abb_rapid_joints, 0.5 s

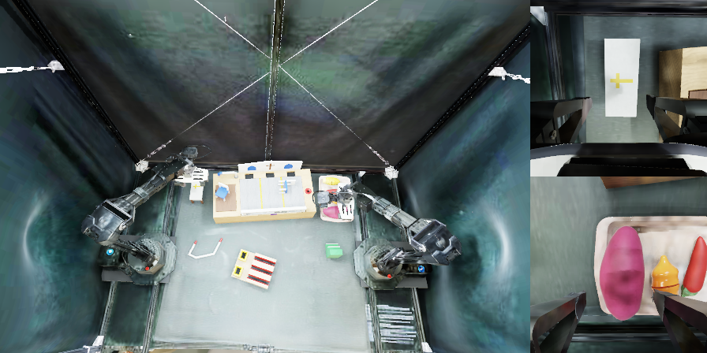R joints -54 -10 40 1 59 -53, 210 -315 82, 0 -1 -100, 100 -2 0, 64. L joints 60 -3 26 5 61 -34, 293 314 111, 12 1 -99, 2 -100 -1, 65. Camera -198 29 1249, 43 -2 -90, 2 -100 3
T_ROB_R: MoveAbsJ [-54.4,-9.5,40.0,1.2,59.3,-53.1], vmax, fine, tool0;
T_ROB_R: g_MoveTo 64.4;
T_ROB_L: MoveAbsJ [60.1,-3.2,25.9,4.7,61.2,-33.5], vmax, fine, tool0;
T_ROB_L: g_MoveTo 64.7;

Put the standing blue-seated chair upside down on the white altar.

T_ROB_R: g_MoveTo 64.8;
T_ROB_L: MoveAbsJ [42.3,-17.4,32.4,16.6,54.6,-45.7], vmax, fine, tool0;
T_ROB_L: g_MoveTo 65.0;
